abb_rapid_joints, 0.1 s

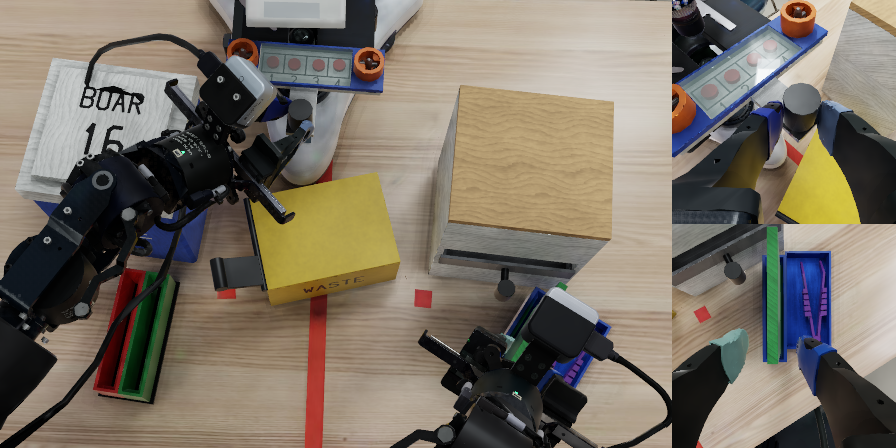R joints -30 -3 -7 130 -12 -37 -56, 196 -187 159, 50 -31 -81, -53 -85 0, 33. L joints -36 -31 43 83 -42 -15 24, 400 25 213, 60 -67 -44, -74 -67 1, 23. Camera 58 -25 903, 33 1 -94, 4 -100 0
T_ROB_R: MoveAbsJ [-29.5,-2.7,-7.1,130.0,-11.8,-36.6,-56.4], vmax, fine, tool0;
T_ROB_R: g_MoveTo 33.3;
T_ROB_L: MoveAbsJ [-35.9,-31.4,43.1,82.7,-42.0,-14.6,23.8], vmax, fine, tool0;
T_ROB_L: g_MoveTo 22.6;

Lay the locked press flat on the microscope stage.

T_ROB_R: MoveAbsJ [-29.8,-2.8,-7.1,129.6,-11.4,-36.9,-55.7], vmax, fine, tool0;
T_ROB_R: g_MoveTo 34.2;
T_ROB_L: MoveAbsJ [-36.7,-30.3,42.8,80.8,-41.5,-15.0,22.3], vmax, fine, tool0;
T_ROB_L: g_MoveTo 0.0;
